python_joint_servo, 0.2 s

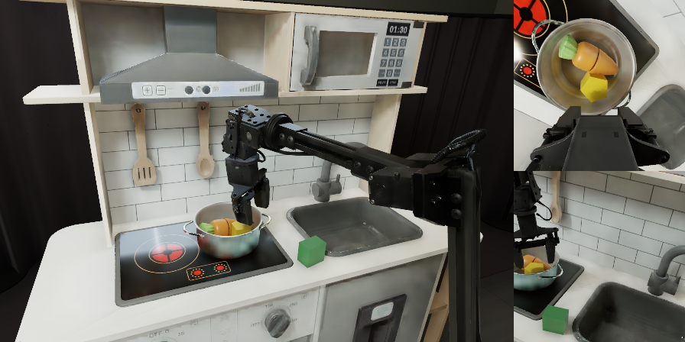R joints 17 14 -16 -10 93 -18, 343 81 80, 2 -15 -99, 57 -81 14, 44. Camera -100 291 351, 83 -40 -38, -42 -91 3
arm.servo_j([0.305, 0.249, -0.279, -0.171, 1.621, -0.323])
arm.gripper.move(0.044)

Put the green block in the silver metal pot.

arm.servo_j([0.156, -0.014, 0.074, -0.087, 1.395, -0.221])
